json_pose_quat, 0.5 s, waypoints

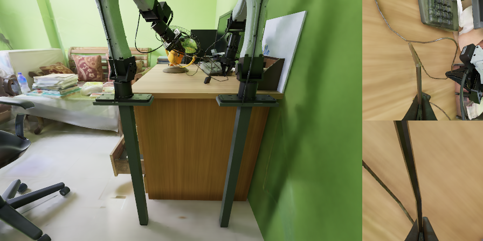R 323 -217 43, 13 13 -98, 71 -70 1, 2. L 329 13 159, 43 -64 -64, -4 -72 70, 2. Camera -596 -1 206, 90 2 -44, 3 -100 0
{"right": {"position": [0.323, -0.217, 0.043], "rotation": [0.033, -0.919, -0.384, -0.086], "gripper": 0.002}, "left": {"position": [0.329, 0.013, 0.159], "rotation": [0.371, 0.902, 0.065, 0.211], "gripper": 0.002}}

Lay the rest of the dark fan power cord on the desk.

{"right": {"position": [0.313, -0.217, 0.047], "rotation": [0.031, -0.912, -0.404, -0.065], "gripper": 0.040}, "left": {"position": [0.324, 0.099, 0.079], "rotation": [0.332, 0.912, -0.024, 0.238], "gripper": 0.000}}
